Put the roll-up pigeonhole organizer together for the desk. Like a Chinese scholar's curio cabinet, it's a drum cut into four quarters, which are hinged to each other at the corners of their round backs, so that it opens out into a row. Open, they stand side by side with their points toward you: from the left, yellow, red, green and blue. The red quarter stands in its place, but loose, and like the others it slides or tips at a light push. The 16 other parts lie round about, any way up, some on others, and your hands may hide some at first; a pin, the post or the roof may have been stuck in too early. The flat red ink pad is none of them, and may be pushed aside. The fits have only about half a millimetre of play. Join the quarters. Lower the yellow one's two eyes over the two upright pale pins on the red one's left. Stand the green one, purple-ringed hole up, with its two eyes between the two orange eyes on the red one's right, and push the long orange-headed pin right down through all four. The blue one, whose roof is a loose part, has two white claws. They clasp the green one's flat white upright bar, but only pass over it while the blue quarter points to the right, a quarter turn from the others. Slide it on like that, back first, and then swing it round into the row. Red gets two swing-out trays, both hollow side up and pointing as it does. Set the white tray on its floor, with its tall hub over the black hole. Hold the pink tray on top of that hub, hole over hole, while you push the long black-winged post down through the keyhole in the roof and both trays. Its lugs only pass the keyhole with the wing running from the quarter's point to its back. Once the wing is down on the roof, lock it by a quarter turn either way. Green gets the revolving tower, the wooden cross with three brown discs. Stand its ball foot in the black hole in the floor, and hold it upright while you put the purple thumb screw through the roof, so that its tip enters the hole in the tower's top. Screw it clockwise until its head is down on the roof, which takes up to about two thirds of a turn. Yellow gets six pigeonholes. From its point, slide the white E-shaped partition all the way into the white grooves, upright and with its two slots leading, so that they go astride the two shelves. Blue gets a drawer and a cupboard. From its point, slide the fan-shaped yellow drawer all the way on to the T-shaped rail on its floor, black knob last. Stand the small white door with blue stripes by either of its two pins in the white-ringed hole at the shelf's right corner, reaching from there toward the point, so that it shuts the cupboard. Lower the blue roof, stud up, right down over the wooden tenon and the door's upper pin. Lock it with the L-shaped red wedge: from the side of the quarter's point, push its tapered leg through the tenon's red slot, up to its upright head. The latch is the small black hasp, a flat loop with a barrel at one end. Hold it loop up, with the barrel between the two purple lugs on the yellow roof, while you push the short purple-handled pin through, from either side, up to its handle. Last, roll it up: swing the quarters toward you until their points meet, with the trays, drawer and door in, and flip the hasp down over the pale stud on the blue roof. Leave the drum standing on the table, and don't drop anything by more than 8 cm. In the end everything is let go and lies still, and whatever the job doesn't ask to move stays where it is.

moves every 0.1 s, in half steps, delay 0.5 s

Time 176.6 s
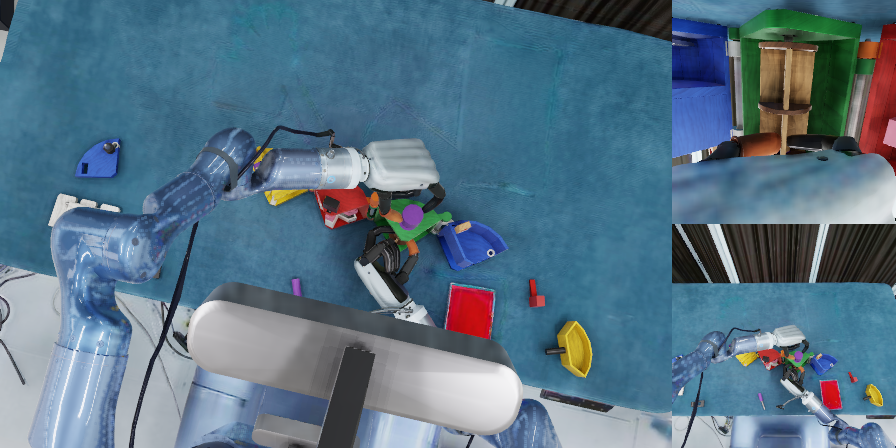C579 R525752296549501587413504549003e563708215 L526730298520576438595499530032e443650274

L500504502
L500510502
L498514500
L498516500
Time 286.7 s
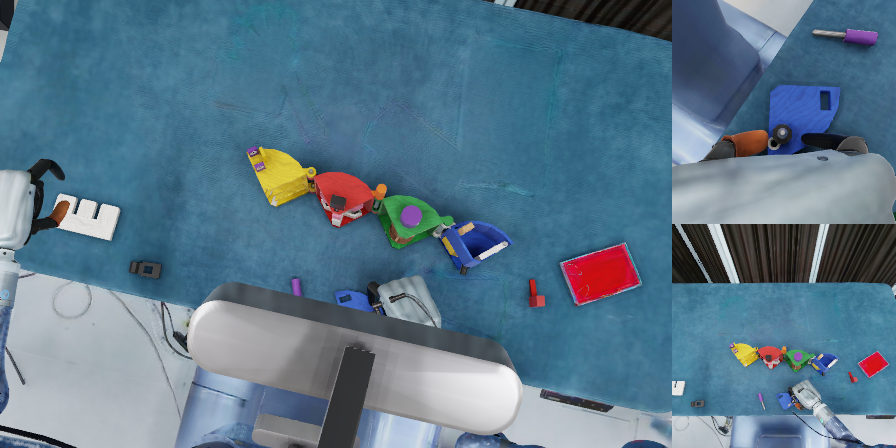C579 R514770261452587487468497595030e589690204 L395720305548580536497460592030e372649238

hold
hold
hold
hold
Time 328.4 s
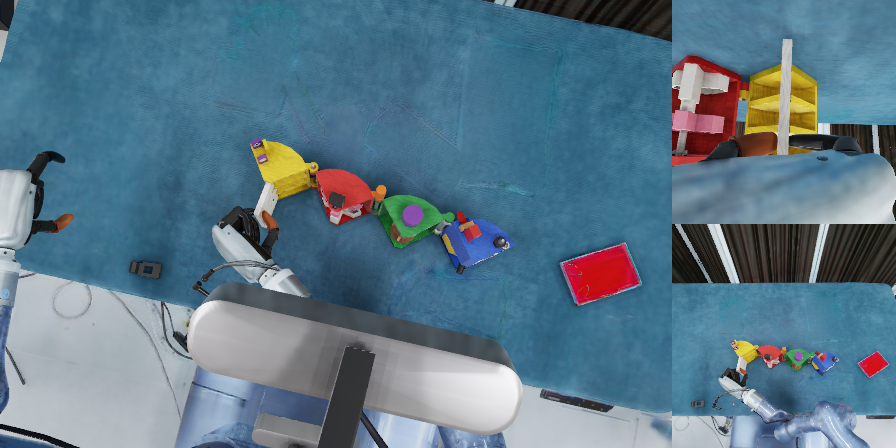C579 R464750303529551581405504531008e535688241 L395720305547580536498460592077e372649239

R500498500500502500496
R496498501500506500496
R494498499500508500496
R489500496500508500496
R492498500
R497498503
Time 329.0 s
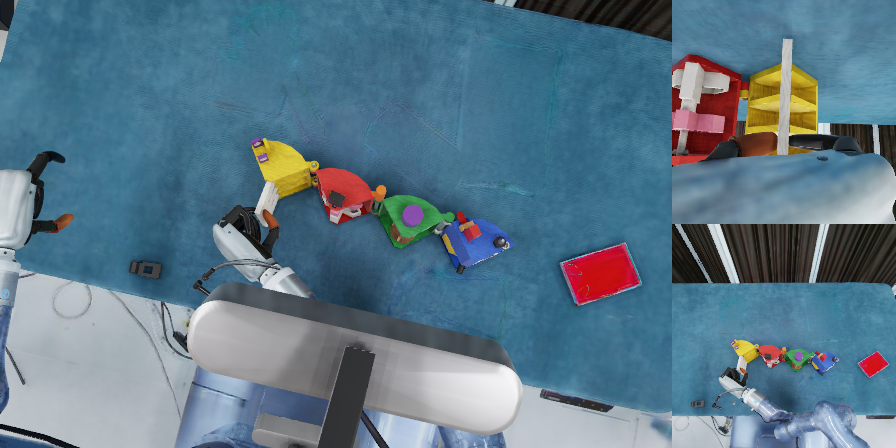C579 R465750304529551581405504532008e535688241 L395720305547580536498460592077e372649239

R499500506
R500498508
R499498506
R499498506e491488506
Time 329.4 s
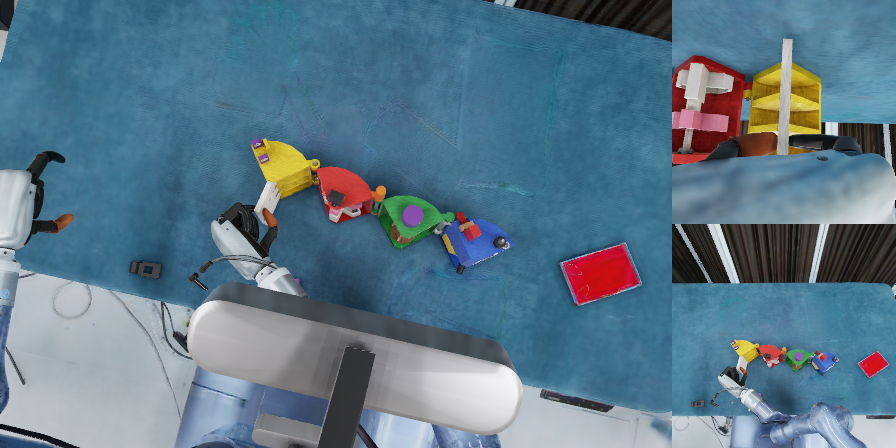C579 R464750305534550579407505537008e533689241 L395720305547580536497460592077e372649239

R499498504e491490506
hold
hold
hold
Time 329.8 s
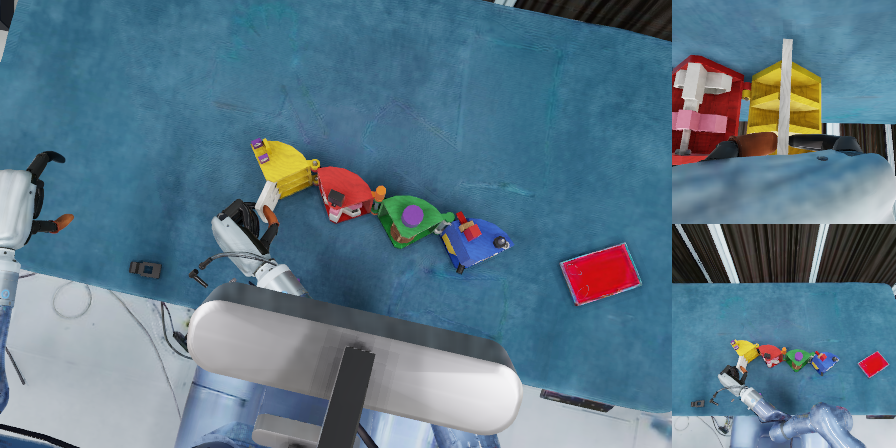C579 R465750306534551579407505537008e532689241 L395720305547580536497460592077e372649239

hold
R500498502500498500496
R503498503500496500496
R505498505500494500496
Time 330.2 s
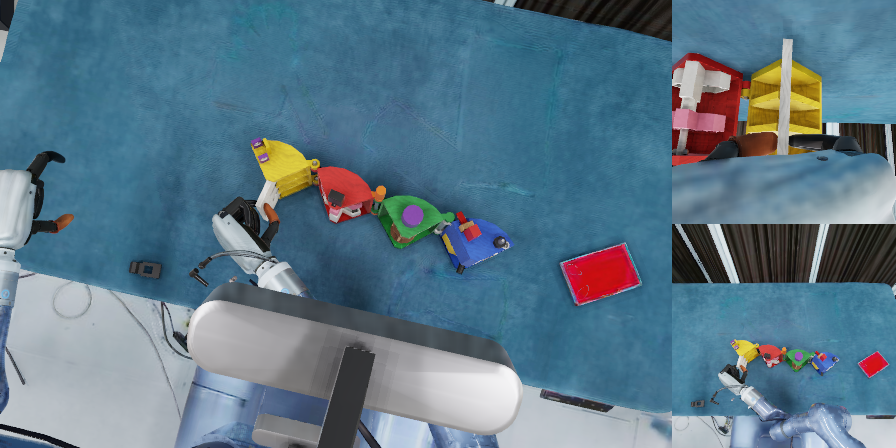C579 R465750307534551579407505537008e532688241 L395720305547580536497460592077e372649239

R505500505
R506500509
R507500511
R507500511
R504500509
R505500511
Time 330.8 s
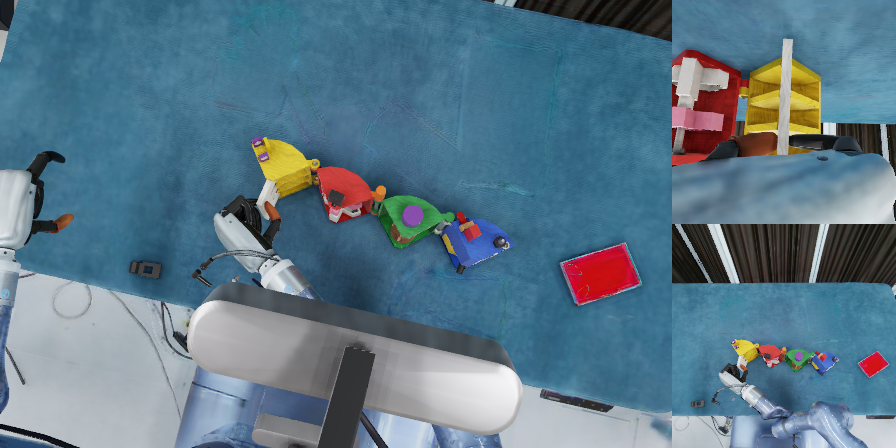C579 R465750307532551580406505534008e533687242 L395720305547580536497460592077e372649239

R505500511
R504498509
R504498509
R504500507
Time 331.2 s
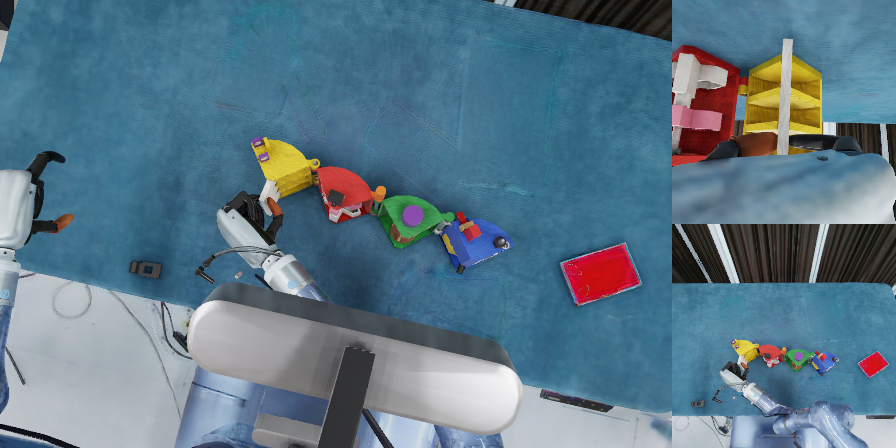C579 R466750310532551580406505534008e533686242 L395720305547580536497460592077e372649239

R503500503
hold
hold
hold
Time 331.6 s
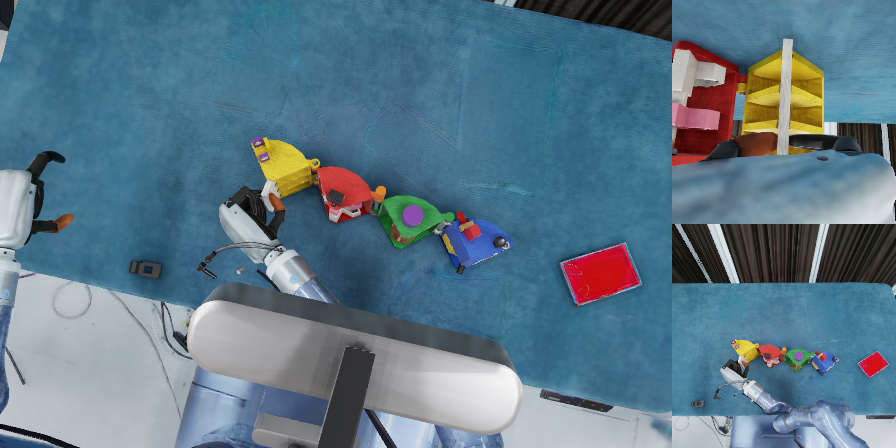C579 R467750311532551580406505534008e533686242 L395720305547580536497460592077e372649239

R503498505
R504498509
R505500511
R505500511
R505500511
R504498509
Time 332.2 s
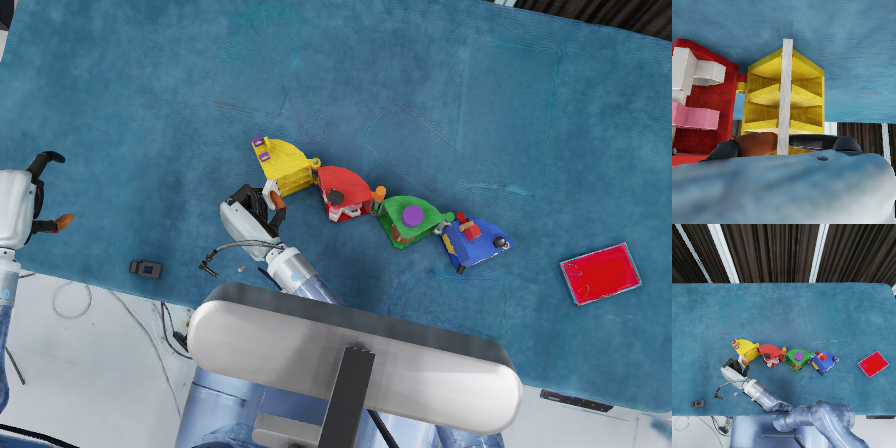C579 R468750312531551580406505534008e533686242 L395720305547580536497460592077e372649239

R504498509
R505500513
R505500511
R502500508
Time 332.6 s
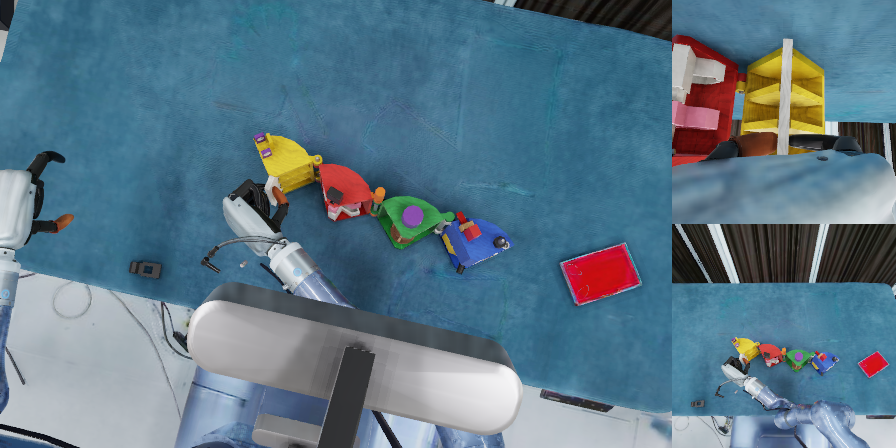C579 R469750314532551580406505534008e534686243 L395720305547580536497460592077e372649239

R500498508
R502498508
R502500508
R501500506
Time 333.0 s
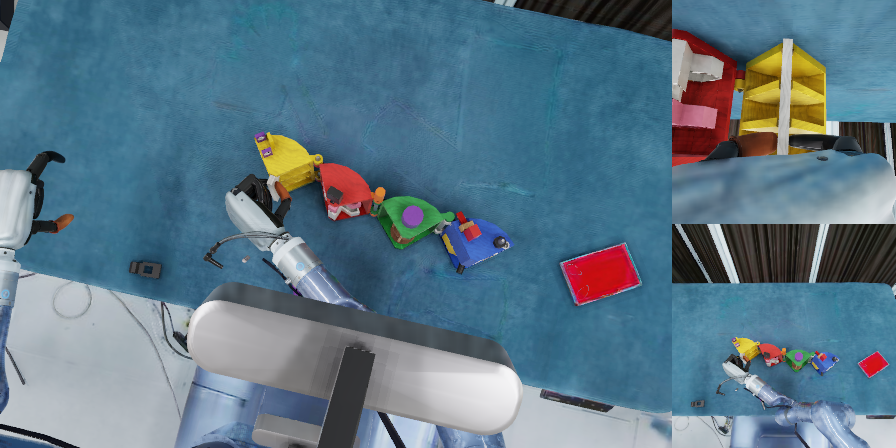C579 R470750316532551580406505534008e534686243 L395720305547580536497460592077e372649239

hold
hold
hold
hold
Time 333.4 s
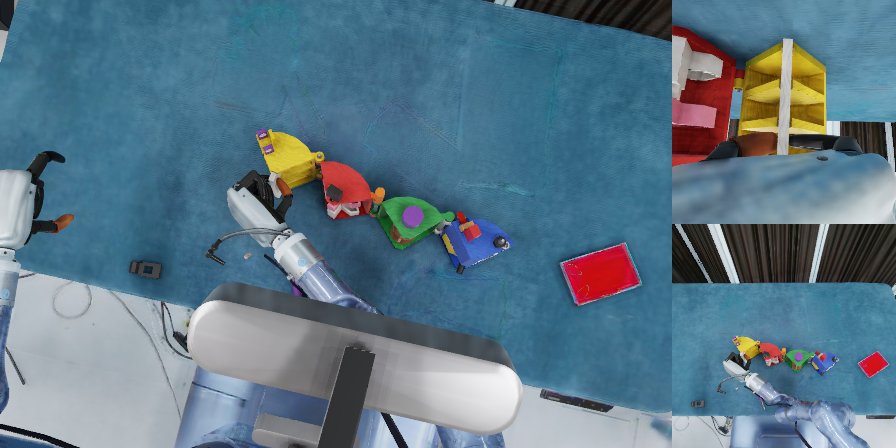C579 R470750318532551580406505534008e534686243 L395720305547580536497460592077e372649239

hold
R498498498500500500524
R498498500500500500524
R498500500500500500515
R502502502500500500506
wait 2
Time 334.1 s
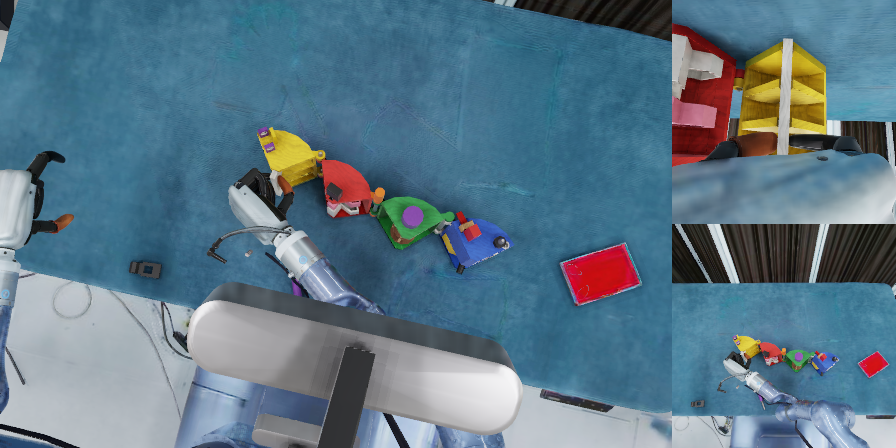C579 R470750318532551580406505534009e534686243 L395720305547580536497460592077e372649239

hold
hold
hold
hold
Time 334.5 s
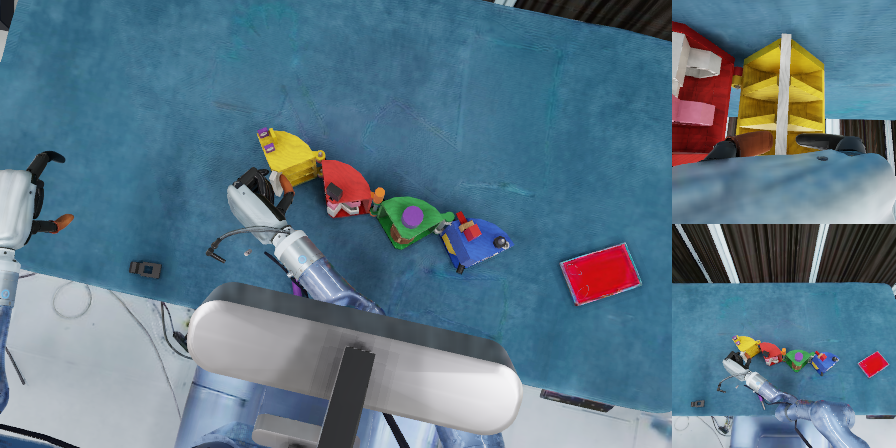C579 R470750319531550580406504534021e533686243 L395720305547580536497460592077e372649239

hold
R495492487500500500529
R490484474500500500529
R491482471498498498517
R496482472497498497506
R501492477494494493505
R506502482494492491505
R516514488493488485500
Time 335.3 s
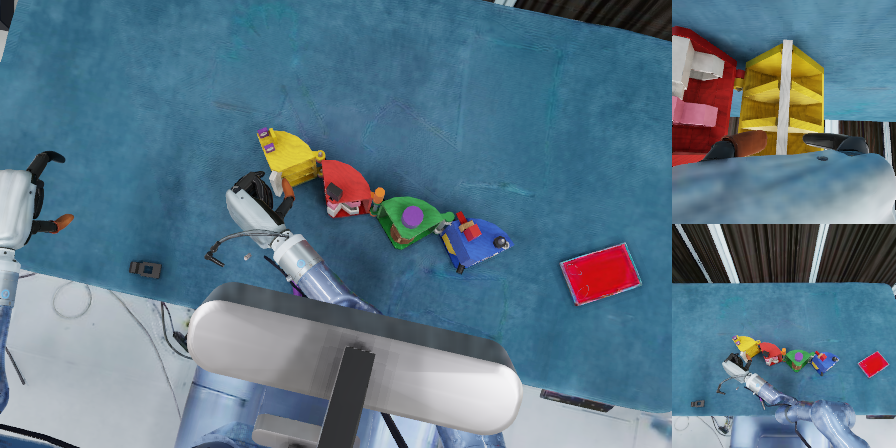C579 R469750316531550580406505533038e534685243 L395720305547580536497460592077e372649239

R515524486490486482500
R519524494489486480500
R516520496490486484500
R513514501495490487500
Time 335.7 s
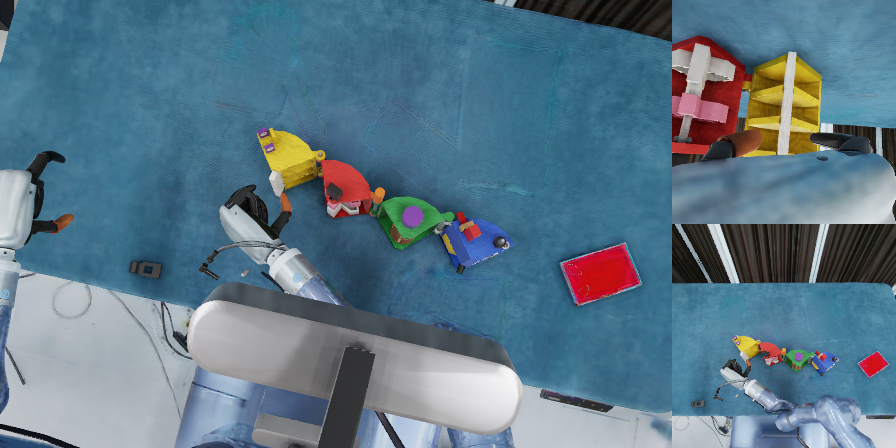C579 R468748310530552580405510530045e536681245 L395720305547580536497460592077e372649239

R511510504498492490500
R510508506496494493500
R512506508498494492500
R506502507499496496500
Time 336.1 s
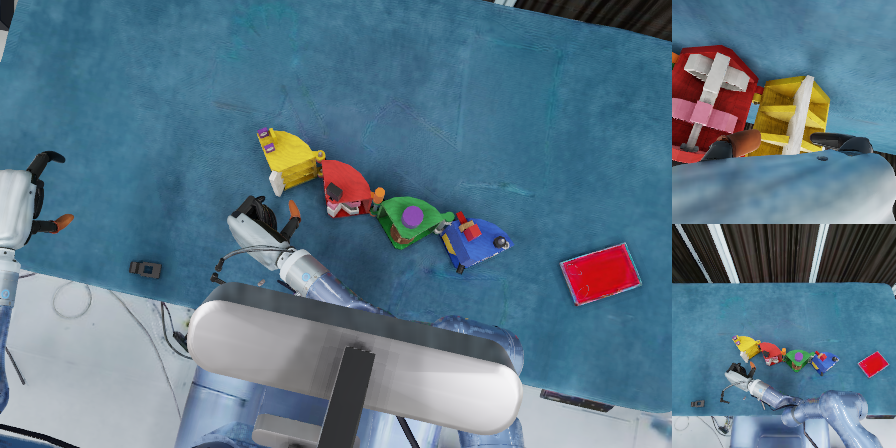C579 R472754307529555578405524518046e539675247 L395720305547580536497460592077e372649239

R504500509
R505498513502498498500
R507500515
R507498511
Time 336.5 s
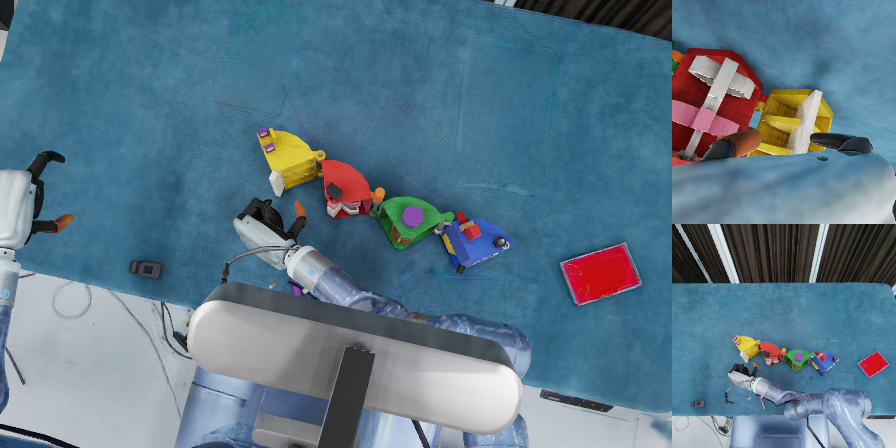C579 R474756307529556578406530514046e540673248 L395720305547580536497460592077e372649239

R503496505
R503498503
R503498503
R503498503
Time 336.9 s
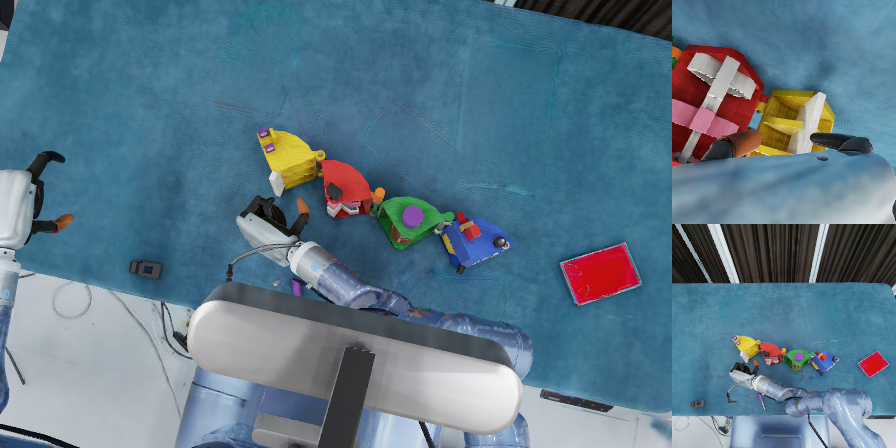C579 R475757309528556578406532512046e540673248 L395720305547580536497460592077e372649239

hold
hold
hold
hold
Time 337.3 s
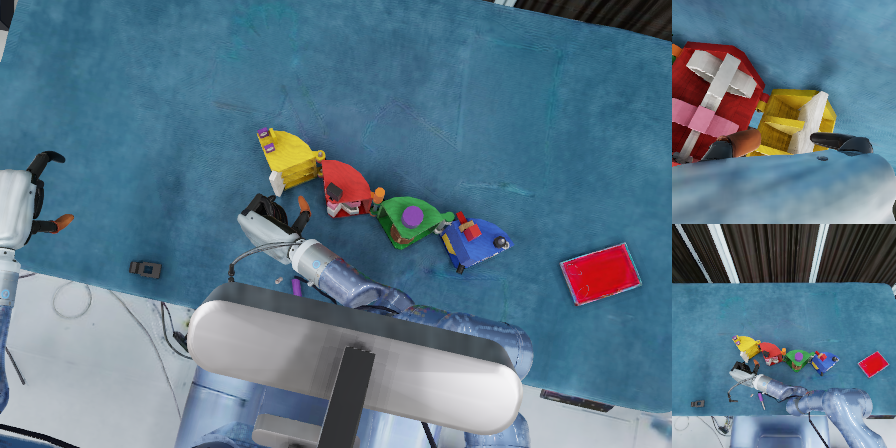C579 R475757309528555578406532512046e540673248 L395720305547580536497460592077e372649239

hold
R501498506
R504498509
R504498507
R504500507
R505502511
R504502507
R501502504
R501502504
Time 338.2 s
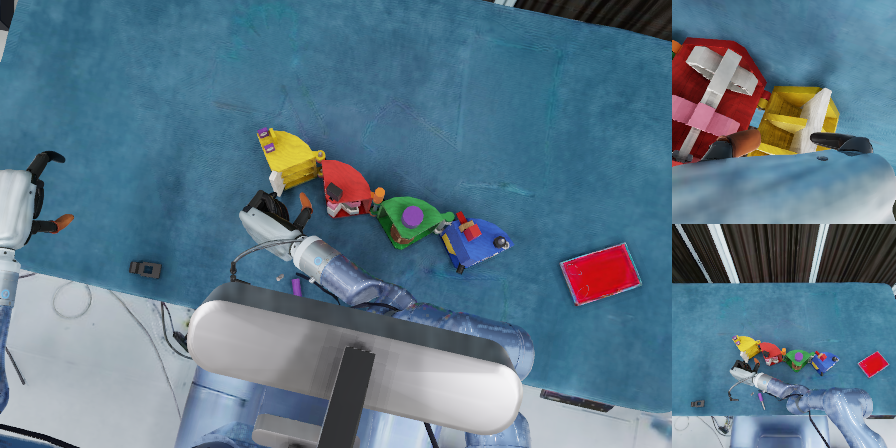C579 R476757311528555578406532512046e541672248 L395720305547580536497460592078e372649239

R502502508
R502502508
R502504508
R502504508
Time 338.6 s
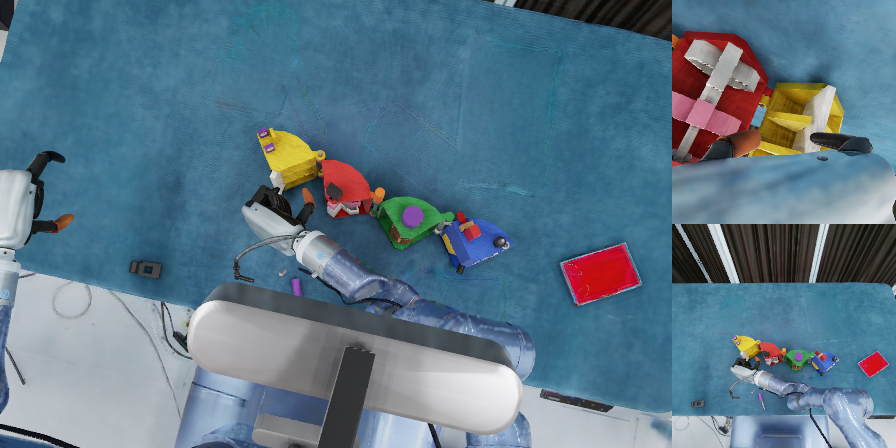C579 R477756313529555578406532512046e541672248 L395720305547580536497460592078e372649239

R504504507
R502502508
R501502504
hold
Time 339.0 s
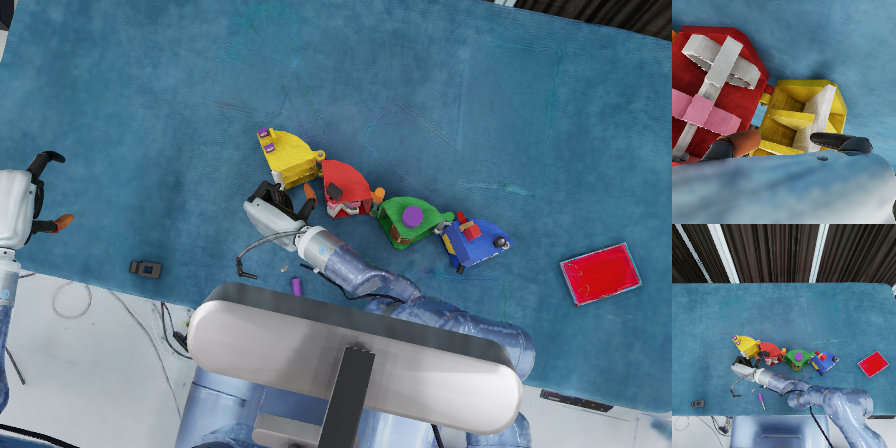C579 R478756315529555578406532512046e541673248 L395720305547580536497460592078e372649239

R498504498
R498504498
R497502497
hold
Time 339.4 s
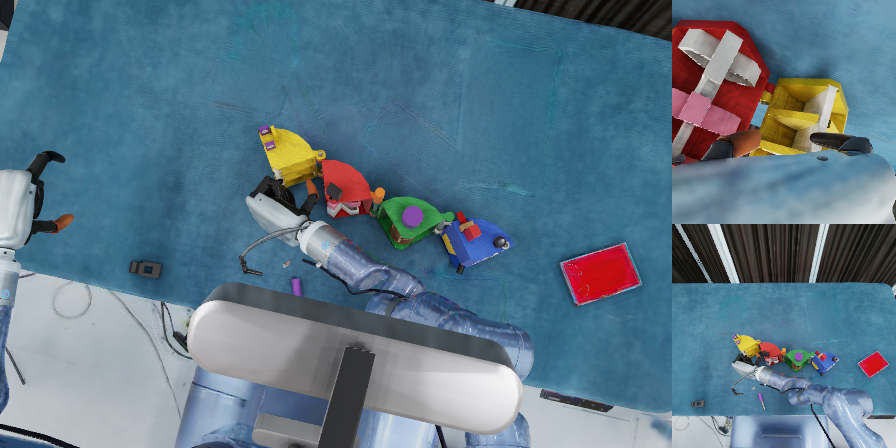C579 R478756317529555578406532512046e541673248 L395720305547580536497460592078e372649239

hold
hold
hold
hold
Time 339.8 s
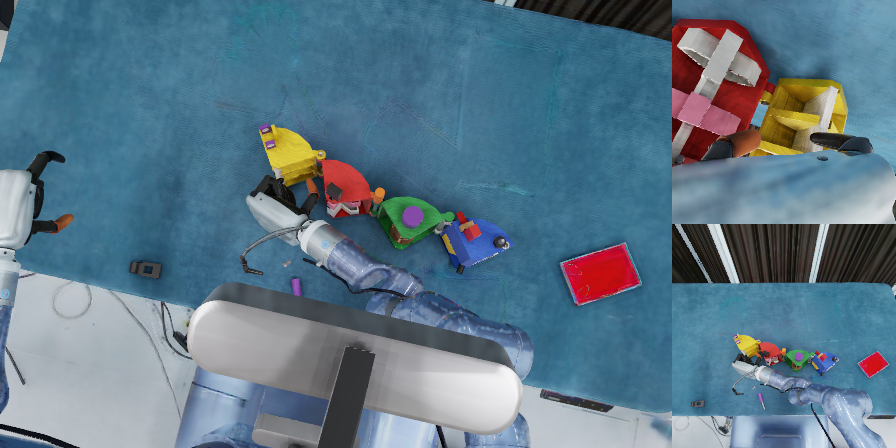C579 R478757317529555579406532512046e540673248 L395720305547580536497460592078e372649239

hold
R496498493 L517508492501508504460
R492498483 L534518486502514508460
R489488480 L564534475501526514471
R489480480 L587544468502536518493
R492462481498502502500 L602550461501542520500
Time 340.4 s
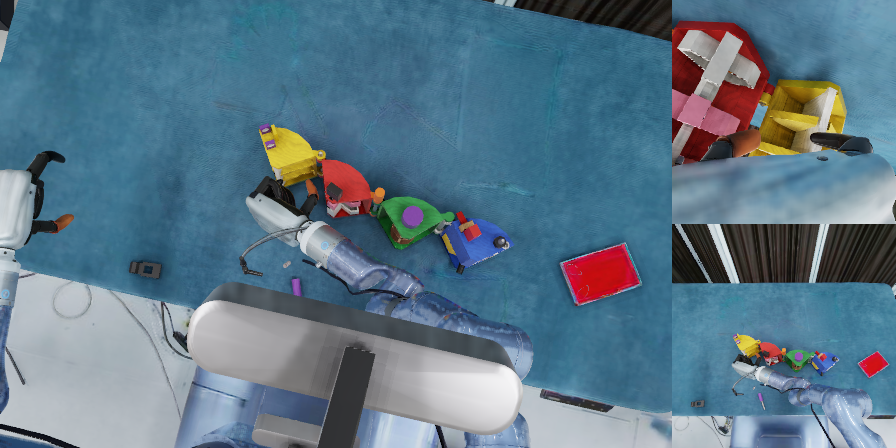C579 R478757317528555578406532512046e540673248 L395720305547580536497460592078e372650239

R495450479497504503500 L604554460501544522500
R513424483500508508500 L606554460501546524500
R531410481499512515500 L606556460501546524500
R545408484500514516500 L607554457501548524500
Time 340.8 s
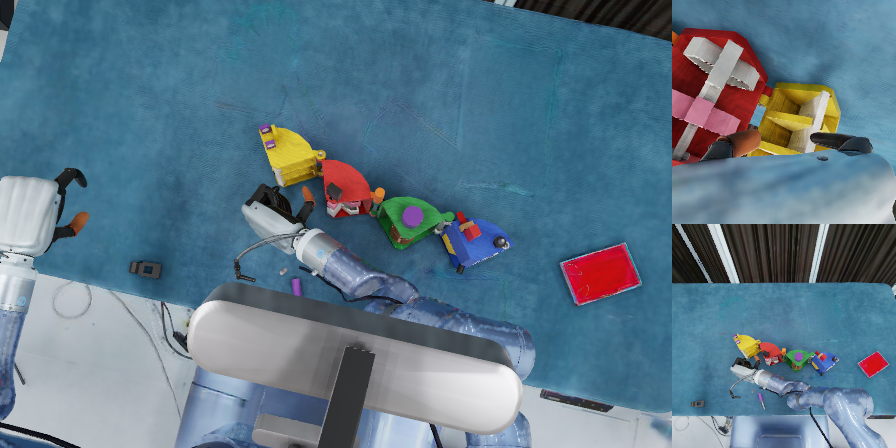C579 R476756313528555579406532511046e541671248 L404725301545584531513460591035e373653240

R550414487500516516500 L605554458501548524500
R562426482498518519500 L605554458501548524500
R570432476499520521500 L605554458499548525500
R595446466498524527500 L607554457499546525500
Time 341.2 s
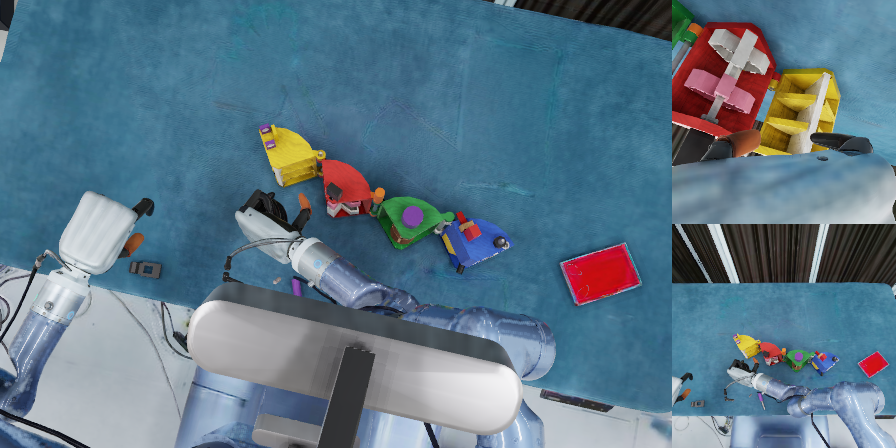C579 R477744308528557577405529513046e545661249 L424735293536591519547464580032e376660245

R610454459498528535500 L607554455501546524500
R621470456498532537500 L603552456501544522500
R622480452498534537500 L600548461501542522500
R622492450497534540500 L585540466500534518500
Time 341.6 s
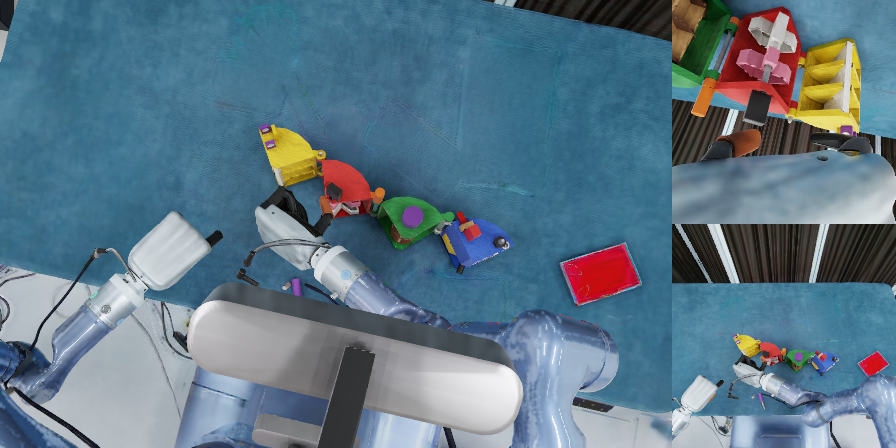C579 R489726302529563572404516525046e559651246 L448748284522597510580476556032e385665255

R622496450497534540500 L571534470499528515500
R622500448496534538500 L550526478501520512500
R620498448496534538500 L540518485500516508500
R618498449499534539500 L521510493499508504500
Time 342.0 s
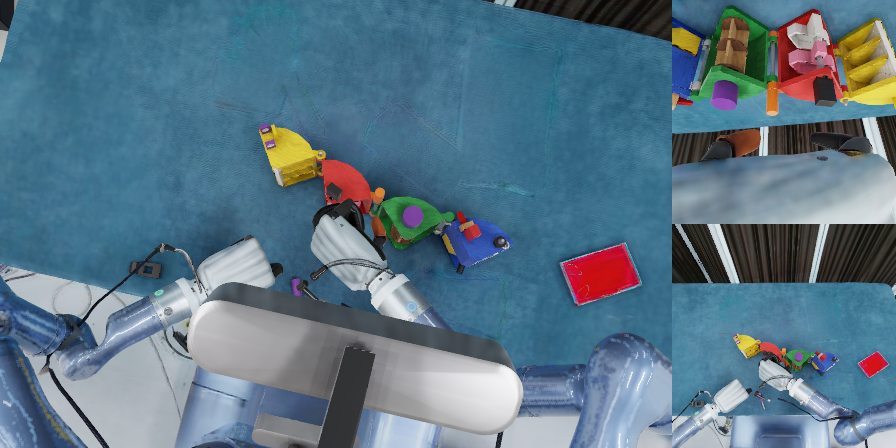C579 R508720294526570566409495542046e575652237 L465757277509599508594489531032e396667263

R620498448498534537500 L508504498
R622500448496534538500
R622500448496534536500
R621500446498534535500
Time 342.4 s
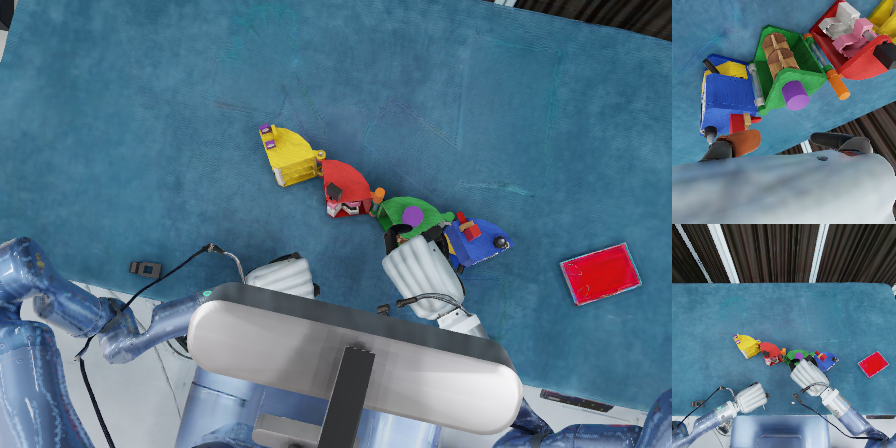C579 R531719284519579558427472562046e591659221 L478763272500600507599499514032e406669269

R621500446498534535500
R623504446496534536500
R623506446495534534500
R619512446494532530500
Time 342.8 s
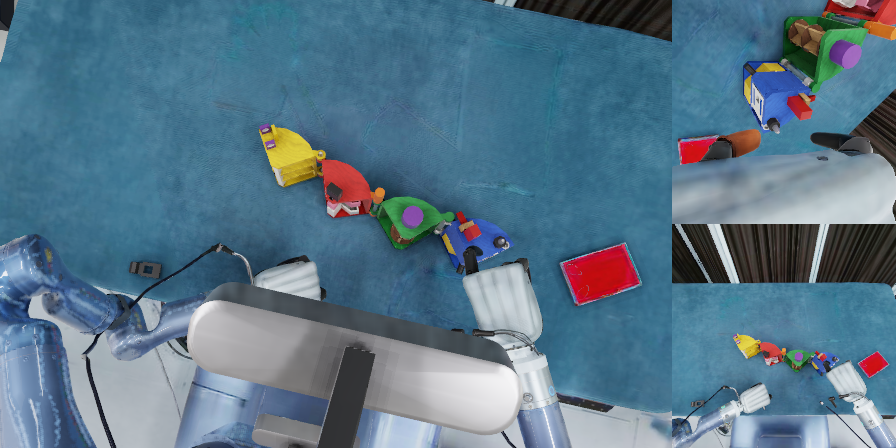C579 R555719274507585552455456578046e599660205 L480764272498600507599501511032e409669269

R613514448496530530500
R595518456497524525500
R580518463496520519500
R555516473495516513500
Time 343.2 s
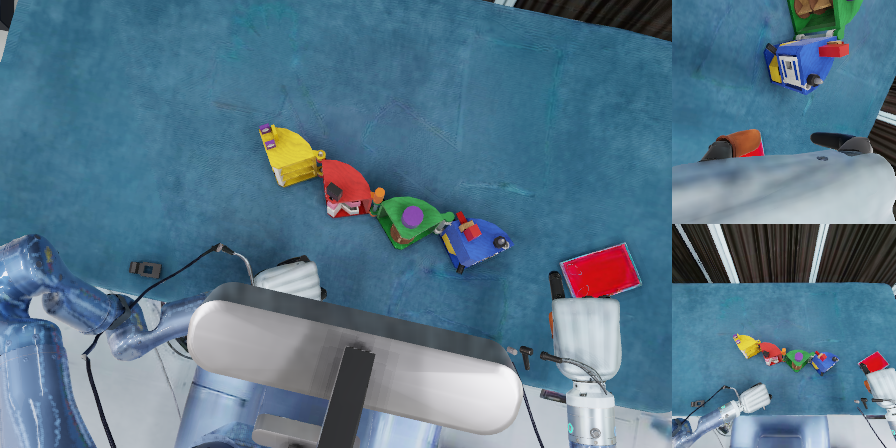C579 R578719264494587550488450586046e601657193 L480764272498600507599501511032e409669269

R542514478496512509500
R522508489499506506500
R509504494
hold
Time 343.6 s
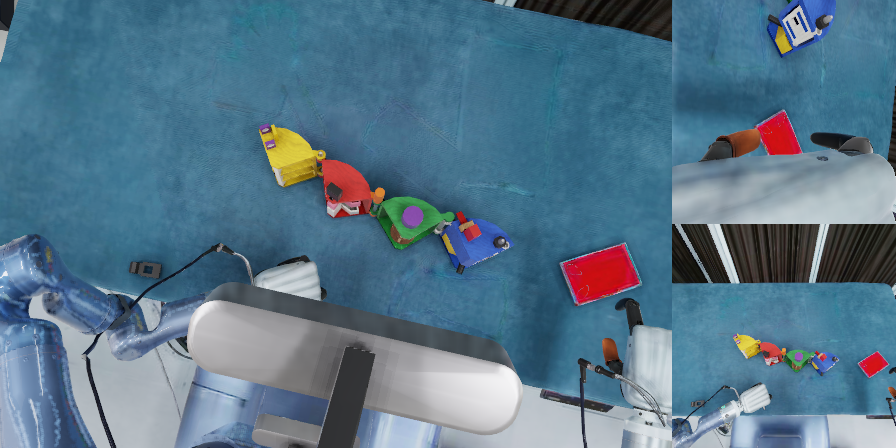C579 R599722255484585550515452586046e602654186 L480764272498600507599501511032e409669269

hold
hold
hold
hold
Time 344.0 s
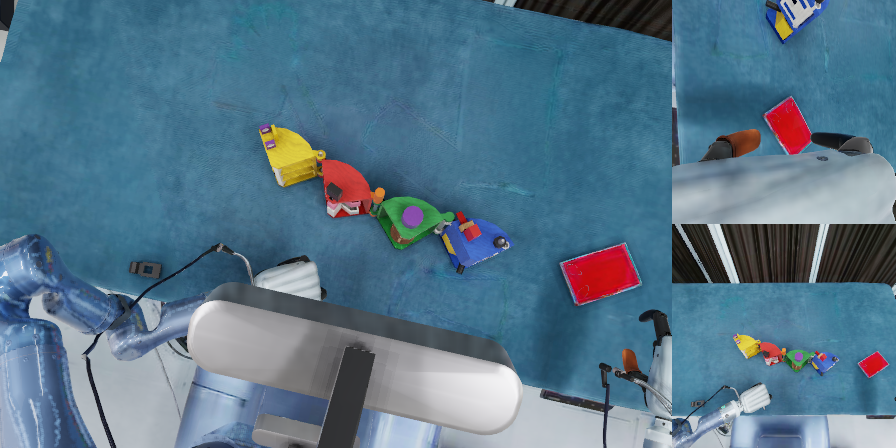C579 R606724252482585550524455586046e602654184 L480764272498600507599501511032e409669269

hold
L500504500
L500510500
L498512502
L498514502
L498514500
L498514500
L496514501
L496516501
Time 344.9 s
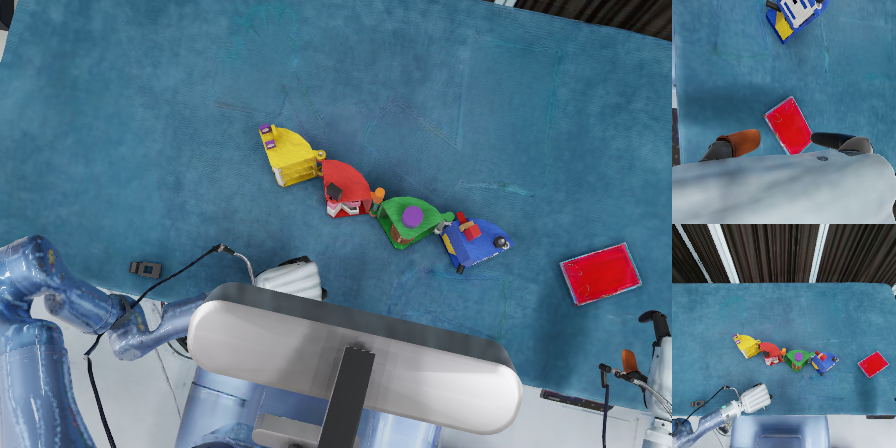C579 R606724251482585550524455586046e602654184 L480765272499600507599501511032e409670269

L496514499
L498512498
L498514500
L496514501
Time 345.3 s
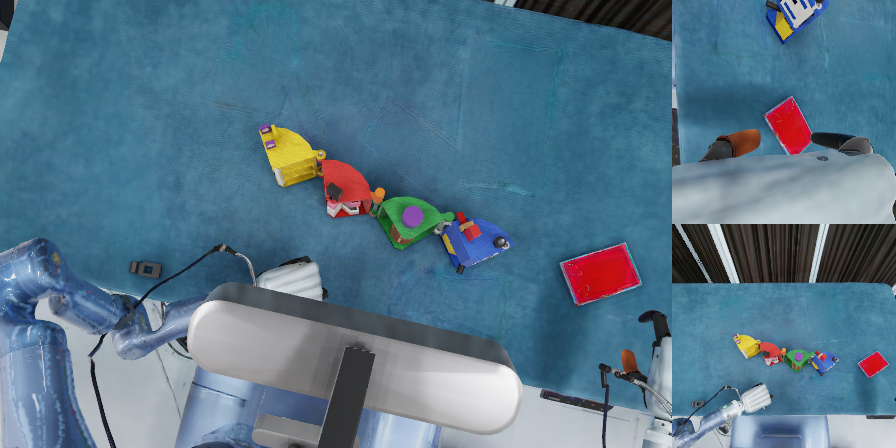C579 R606724251482585550524455586046e602654184 L480767272499600507599500511032e409672269

L496514501
L496514501
L498512500
L498512500
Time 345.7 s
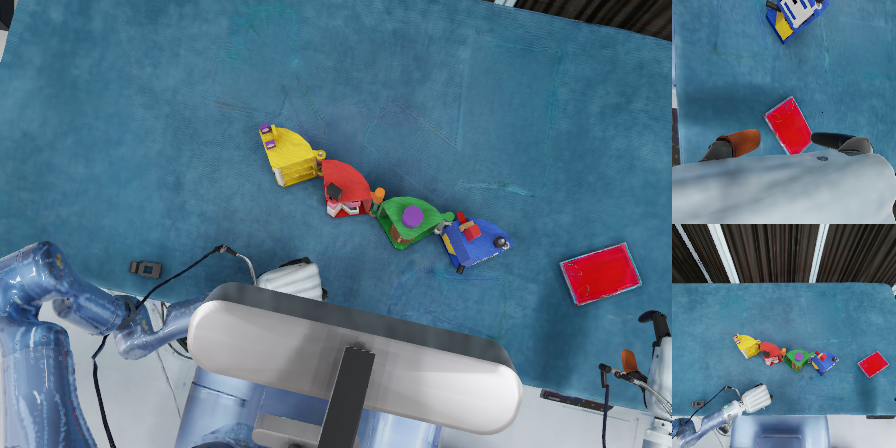C579 R606724251482585550524455586046e602654184 L480770272499600507599501511032e410674268

L498514502
L496510501
L496506501
hold
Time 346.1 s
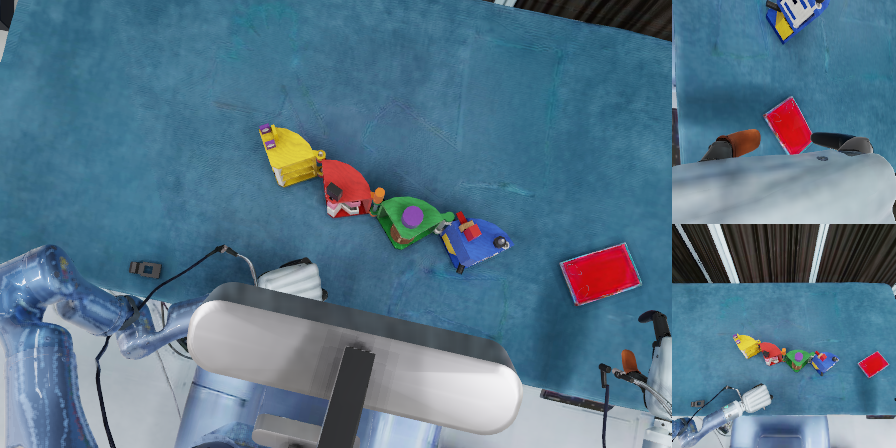C579 R606724251482585550524455586046e602654184 L480773272499600507599501511032e410676267

hold
hold
hold
hold
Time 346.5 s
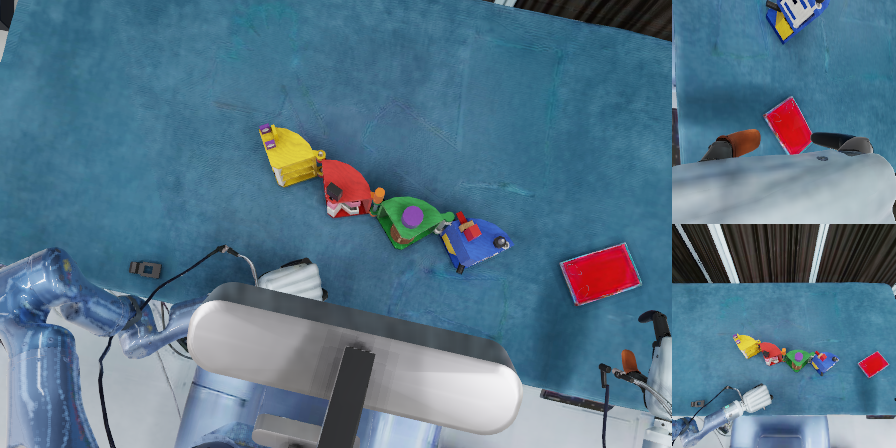C579 R606724251482585550524455586046e602654184 L480774272499600507599501511032e411678267

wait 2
L500500500500500500471
L500500500500500500471
L500500500500500500493
L500500500500500500493
L500500500500500500493
hold
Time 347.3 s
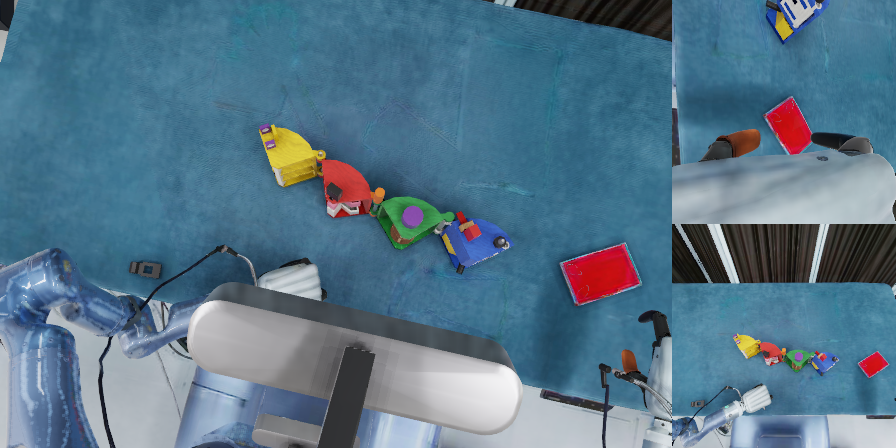C579 R606724251482585550524455586046e602654184 L480775272499600507599501511013e411678267

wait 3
R481496506498494500480 L500484500
R461492511494488501480 L502470500
R431482520491476504489 L509446504513506501493
R408476527489468507500 L516432507523510503493
R388472531487462507500 L528418506537516502493
R384472532485460507500 L534410507548520504493
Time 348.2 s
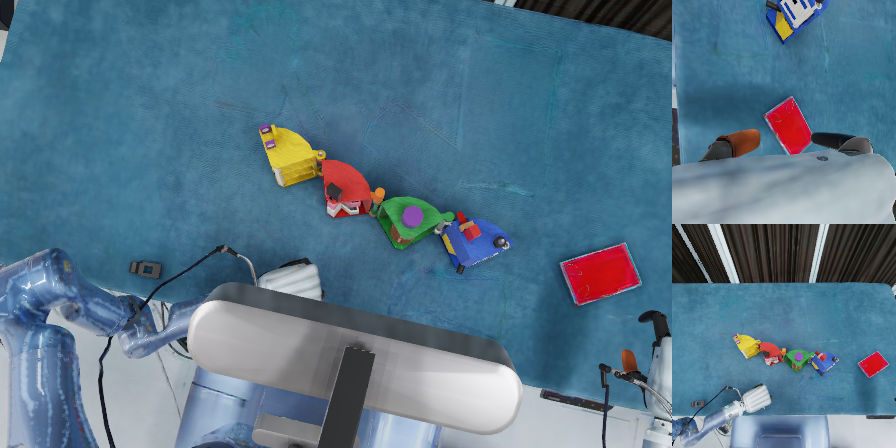C579 R605724251481585550524455586045e602653184 L480774272499600507599501511013e411677267

R382472533485458507500 L540412503552522503493
R382472533485458505500 L540414503554524502493
R380474531485458505500 L540416503554524504493
R382474533485458505500 L538418504554522504493
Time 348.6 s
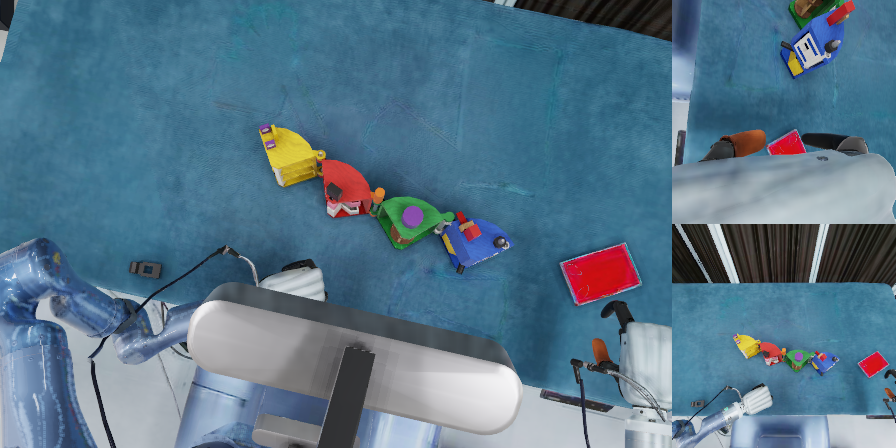C579 R589721256470587540510461592032e601646189 L482764272497598521600502505013e410671269

R380472533485458505500 L538418504554524504493
R380470533487458505500 L538418504554524504493
R380472533487458505500 L536420504552522505493
R381472535487458505500 L534426505548522504493
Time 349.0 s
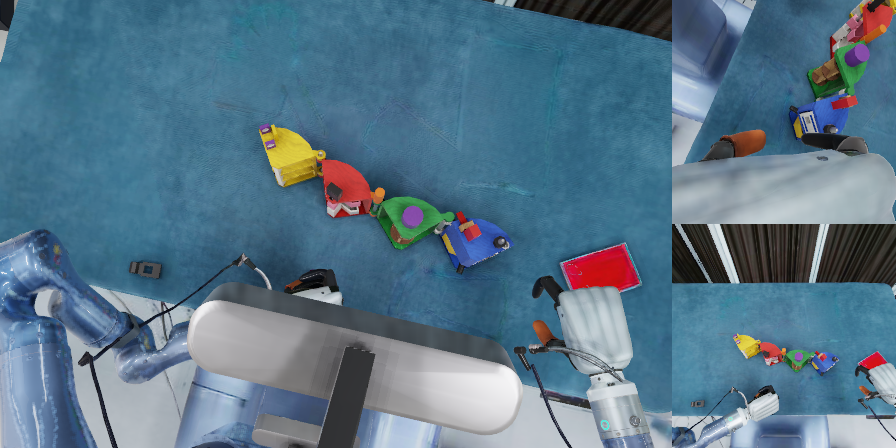C579 R562715263454587517482472594032e595632199 L490744274502578562599508487013e412666271

R387472534489460505500e469488544 L530436506540518503493
R390476529491460504500e470498548 L526442506536516504493
R409482525492468502500 L519456504525510503493
R422486520494472501500 L513468503519508502493
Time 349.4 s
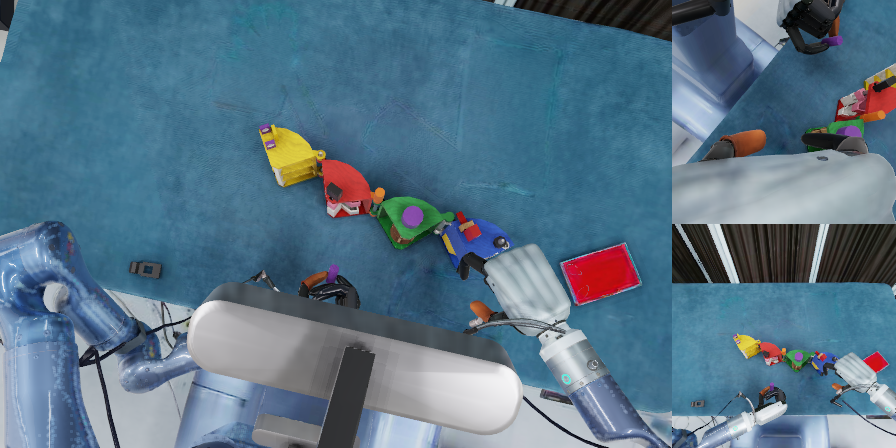C579 R540710268447585496460480589032e589624207 L497730275511552585596518476013e416662273

R446490514494480501500 L507484503510504500493
R459492509498486500500 L502492502
R479496507500494500500
R492498502
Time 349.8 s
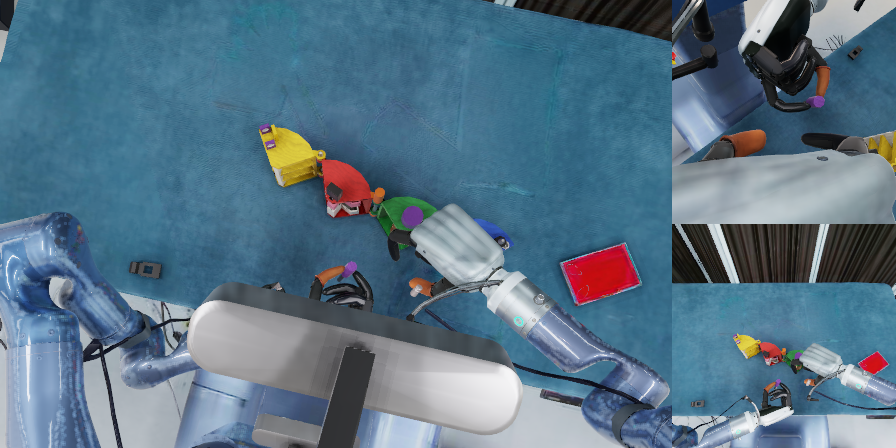C579 R516704275447580472437485576032e582622217 L503717275522525594591529471013e421656275

hold
hold
R494514499
R489526496
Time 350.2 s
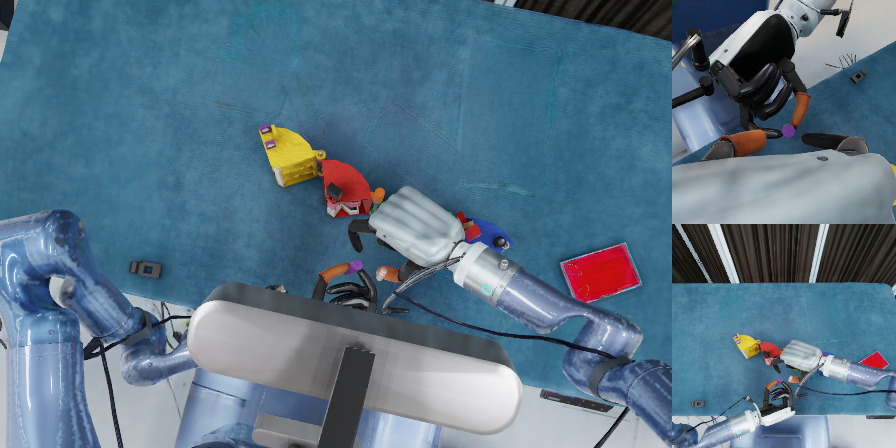C579 R507703277449579465430486570032e578622223 L504715276524521595591530471013e421655275

R491522496500500500500
R493516497
R494516499
R493518497
R496516499
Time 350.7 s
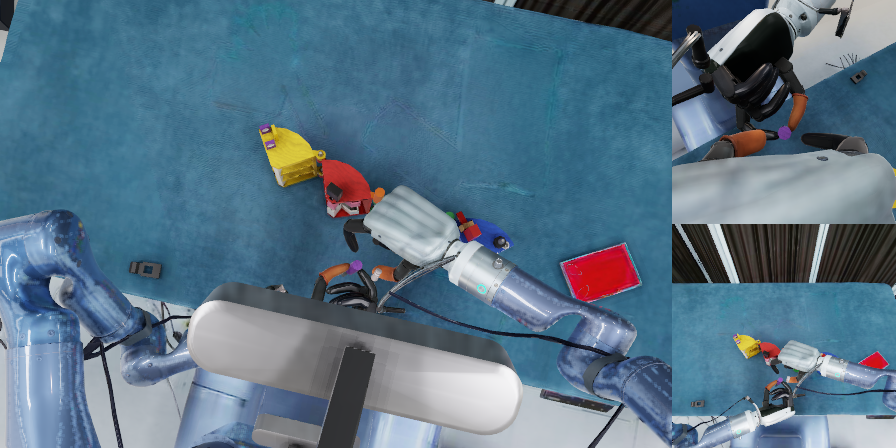C579 R507704277450579465429486569032e578623224 L504715276524521595591530471013e421655275

R496512499
R496510499
R496512499
R496514499
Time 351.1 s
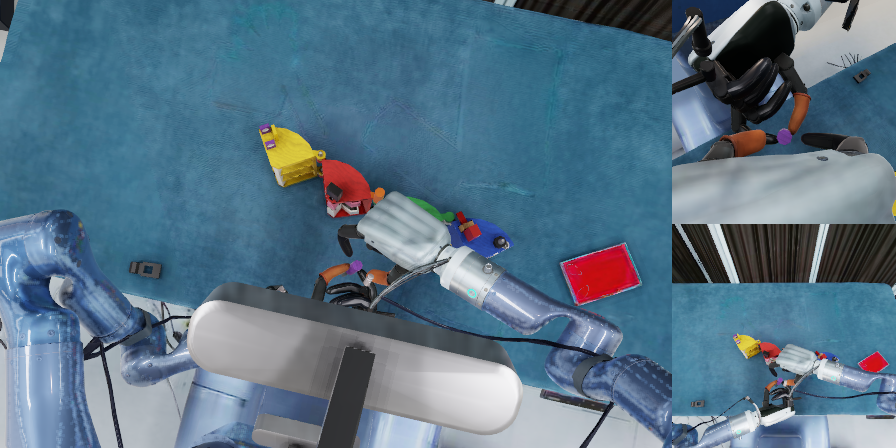C579 R505709276451580465429486569032e579626226 L504715276524521595591530471013e421655275

R498508500
hold
hold
hold
